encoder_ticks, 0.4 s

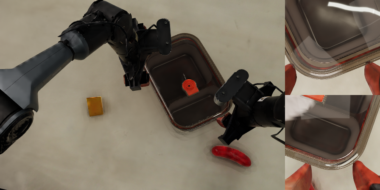R joints 15 97 -56 29 44 -72, 323 -182 96, 17 34 -92, 86 -50 -3, 53. L joints -29 124 -98 -15 59 54, 395 35 91, 6 -26 -96, -96 -26 1, 84. Camera 70 -37 887, 30 7 -95, 22 -98 0
2217,3155,1414,2378,2553,1224,53,1716,3455,932,1882,2724,2658,84

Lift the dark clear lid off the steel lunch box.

2403,3235,1247,2344,2535,1404,52,1839,3371,1052,1820,2721,2798,82
